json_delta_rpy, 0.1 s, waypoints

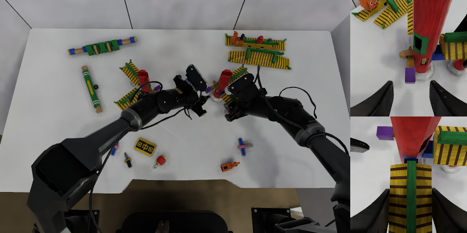R 375 -187 73, 41 29 -86, 60 -80 1, 43. L 408 -89 78, 41 -63 -66, -84 -54 -1, 42. Camera 121 4 750, 29 0 -96, 0 -100 0

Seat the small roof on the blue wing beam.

{"right": {"position": {"x": -0.3, "y": -0.1, "z": 0.3}, "rotation": {"roll": 0.0, "pitch": 0.0, "yaw": -0.1}, "grip": 0.00}, "left": {"position": {"x": 10.0, "y": -10.0, "z": -10.0}, "rotation": {"roll": 0.6, "pitch": -0.2, "yaw": 0.2}}}
